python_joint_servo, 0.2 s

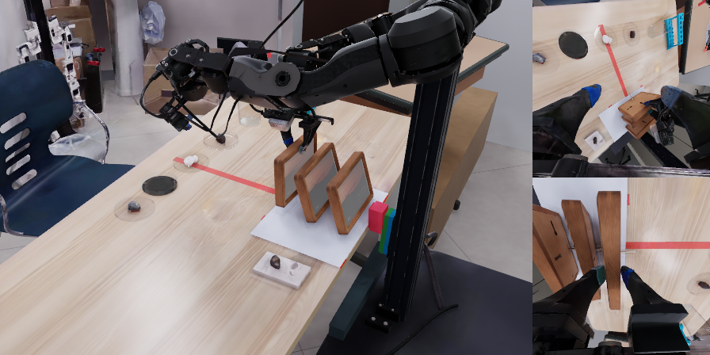R joints 54 15 -75 70 54 36 -74, 280 -4 126, -8 15 -99, 100 -2 -8, 22. L joints -67 -19 35 28 -73 -22 77, 448 107 235, 21 -60 -77, -34 -78 52, 94. Camera -191 1009 794, 40 -73 -56, -87 -48 2
right.servo_j([0.949, 0.270, -1.314, 1.214, 0.941, 0.624, -1.299])
right.gripper.move(0.022)
left.servo_j([-1.173, -0.324, 0.613, 0.488, -1.271, -0.380, 1.340])
left.gripper.move(0.094)

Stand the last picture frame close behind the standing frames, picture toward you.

right.servo_j([0.949, 0.267, -1.318, 1.206, 0.941, 0.637, -1.298])
right.gripper.move(0.000)
